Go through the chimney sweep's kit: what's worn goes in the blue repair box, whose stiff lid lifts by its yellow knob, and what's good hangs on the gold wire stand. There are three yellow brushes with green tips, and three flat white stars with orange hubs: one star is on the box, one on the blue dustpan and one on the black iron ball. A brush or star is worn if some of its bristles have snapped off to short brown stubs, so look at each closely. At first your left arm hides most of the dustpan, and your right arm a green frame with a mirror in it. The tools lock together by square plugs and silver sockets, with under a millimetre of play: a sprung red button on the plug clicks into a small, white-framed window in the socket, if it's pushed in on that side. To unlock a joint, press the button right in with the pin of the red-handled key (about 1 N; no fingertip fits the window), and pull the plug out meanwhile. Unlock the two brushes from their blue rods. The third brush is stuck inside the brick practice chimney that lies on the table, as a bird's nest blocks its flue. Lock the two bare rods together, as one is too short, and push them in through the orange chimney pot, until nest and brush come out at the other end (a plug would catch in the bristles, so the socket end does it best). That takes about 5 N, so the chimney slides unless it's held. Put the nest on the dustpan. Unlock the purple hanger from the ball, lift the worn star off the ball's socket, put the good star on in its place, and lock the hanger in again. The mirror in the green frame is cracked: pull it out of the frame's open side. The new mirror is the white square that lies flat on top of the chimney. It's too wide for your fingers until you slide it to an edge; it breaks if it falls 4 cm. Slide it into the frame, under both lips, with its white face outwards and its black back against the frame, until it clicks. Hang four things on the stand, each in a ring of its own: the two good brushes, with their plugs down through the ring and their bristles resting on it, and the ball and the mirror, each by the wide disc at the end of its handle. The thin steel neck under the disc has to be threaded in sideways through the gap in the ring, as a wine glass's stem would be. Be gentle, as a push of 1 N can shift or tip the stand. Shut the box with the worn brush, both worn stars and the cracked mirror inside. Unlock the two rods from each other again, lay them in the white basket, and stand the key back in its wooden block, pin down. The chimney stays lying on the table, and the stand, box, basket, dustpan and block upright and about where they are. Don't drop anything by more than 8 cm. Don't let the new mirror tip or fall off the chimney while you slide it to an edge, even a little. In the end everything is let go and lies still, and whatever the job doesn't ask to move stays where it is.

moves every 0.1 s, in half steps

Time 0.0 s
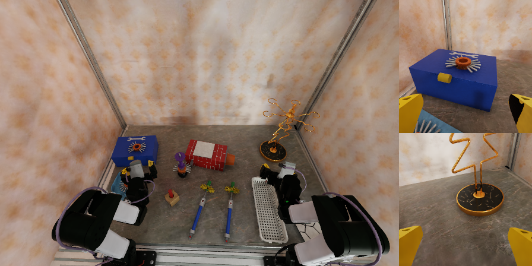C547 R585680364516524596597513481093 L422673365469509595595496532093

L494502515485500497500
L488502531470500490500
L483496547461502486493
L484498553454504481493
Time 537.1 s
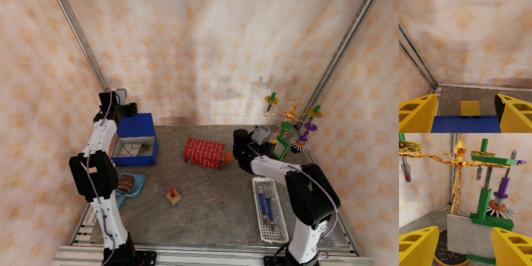C547 R574649383584504554554489417057 L400638431496542591600500504062

R463478456503482502500 L503570510484498495500
R465466450506482505500 L503568510484498495500
R465468442506480505500 L503568510485498497500
R471468462508484506500 L501564508485498497500
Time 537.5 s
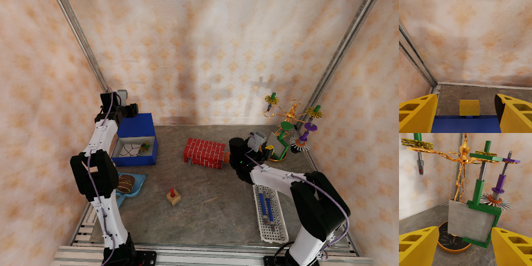C547 R567648375579504562562488422057 L401641432496545589600500505062

R478474469506486505500 L501550506490498497500
R482478474506488505500 L499530502494498498500
R483480473505488504500 L498508499
R482474474505488506500
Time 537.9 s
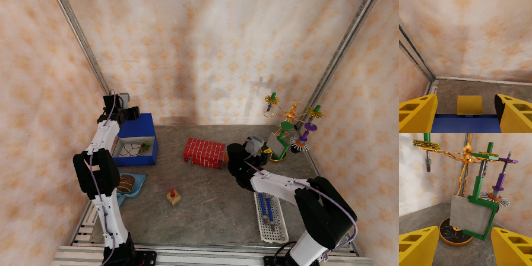C547 R564648370575504566566487426057 L401646433496548587600499506062

R487472478507490508500
R491474481505492506500
R491484481502492504500
R491488481500494503500
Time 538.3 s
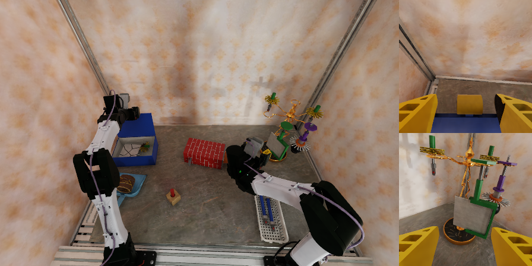C547 R561646368572504569569489428057 L401647432496549587600499506062

R493490480500494503500
R497488483 L500494500
R503486485 L499490502
R507486490 L500492500
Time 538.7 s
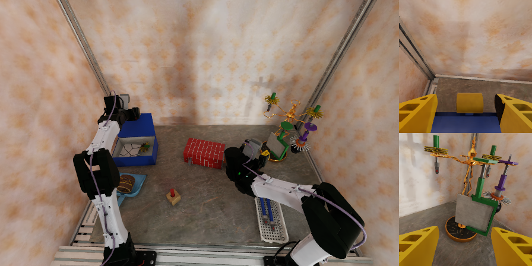C547 R560647367571504570570489430057 L401648432496549587600499506062

R507486490 L500492500
R507486490 L500492500
R507486490 L500492500
R505488494 L500492500
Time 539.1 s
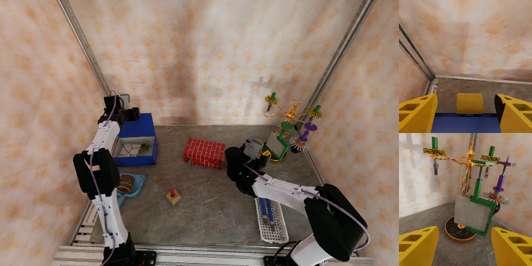C547 R560645366571504570570490430057 L401648432496549587600499506062

R502494497 L500492500
L500492500
L500492500
L500492500
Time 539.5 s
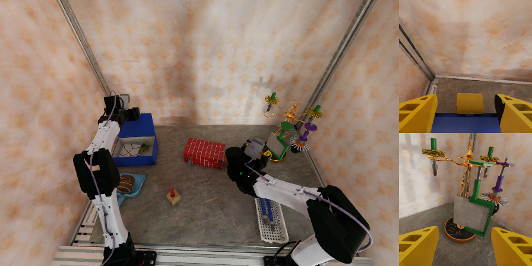C547 R561645366571504570570490430057 L401648432496549587600499506062

L500492500
L500492500
L500492500
L500492500
L500492500
L500492500
L500492500
L500492500
L500492500
L500492500
L500492500
L500494500
L500494500
L500494500
L500494500
L500494500
L500496500500500500460
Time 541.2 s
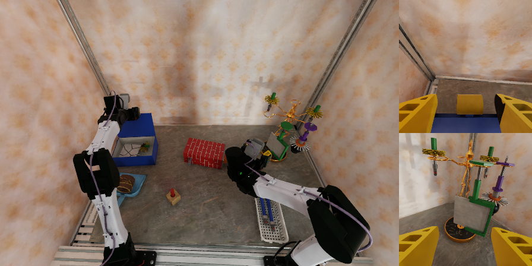C547 R561645366571505570570490430057 L401647433496548587600499506053

L501496498500500500460
L501500498498500499475
L497502498497500500495
L497502498497500500495
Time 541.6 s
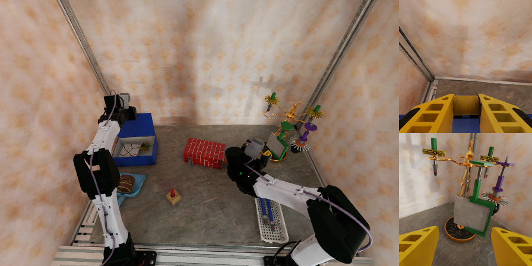C547 R561645366571505570570490430057 L401647433496548588600499505024

L500502497498500499495
L500502500500500500505
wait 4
L501500478496500499500
L502496457493500500500
L505496439490500500500
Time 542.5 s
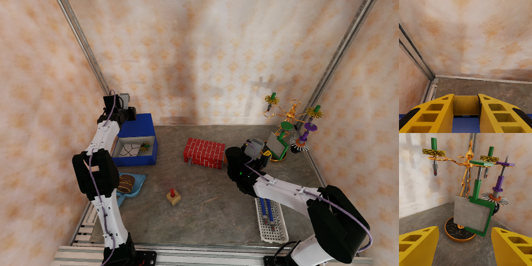C547 R560645366571505570570490430057 L401646430496549587600499506024

L507500436488500499500
L506504445488500499500
L504506464493500500500
L502508470493500500500
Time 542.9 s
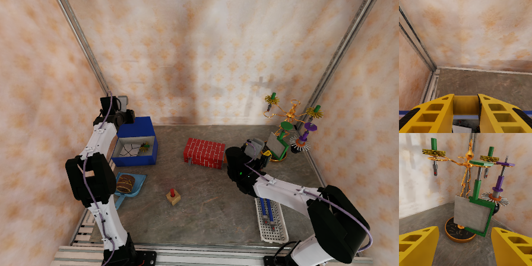C547 R560645366571505570570490430057 L402645423496553585600499506024

L504510471493502500500
L502510470493502500500
L504510468493500500500
L502512470493500500500
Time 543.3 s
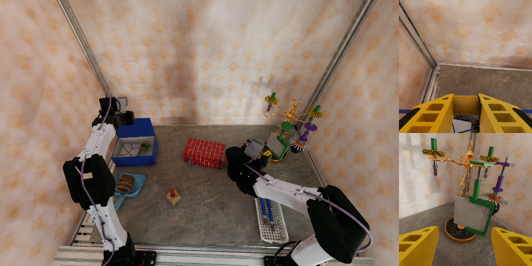C547 R560645366571505570570490430057 L402645420496554584600499506024

L502512470493500500500
L503512472493500500500
L502512477
L502512484
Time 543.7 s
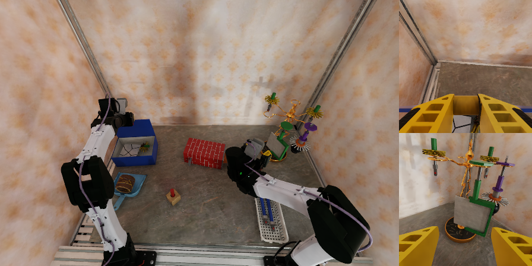C547 R560645366571505570570490430057 L402645418496556583600499506024

L502512487
L502510487
L502510487
L503510490
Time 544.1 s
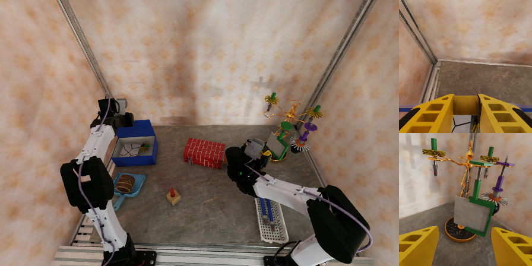C547 R560645366571505570570490430057 L402646417496556583600499506024

L502510494
L500510497
L500508497
L500508497
L501508498
L501508498
L500508500
L500508500
L500508500
L500508500
L500508500
L500508500
L500506500
L500506500
L500508500
L500506500
L500506500
L500506500
L500506500
L502514477494502501500
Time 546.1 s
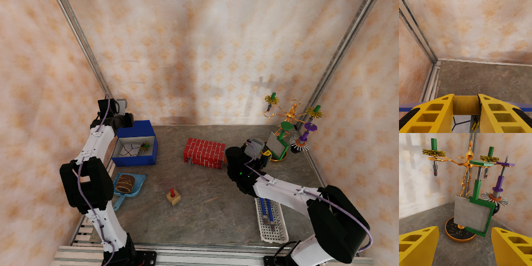C547 R560645366571505570570491430057 L402646416496556583600499506024

L503522452490502500500
L506534435486502499500
L505540432483502500500
L504548436483502500500
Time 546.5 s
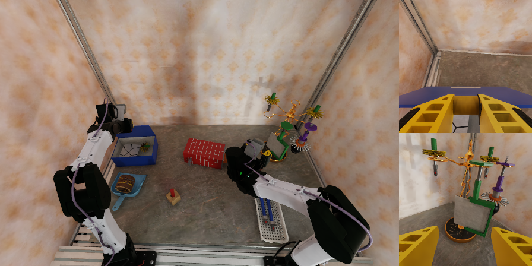C547 R560645366571505570570491430057 L403648407496560580600499506024

L504556436481502499500
L503564438481502499500
L504570441478502499500
L503576445478502499500
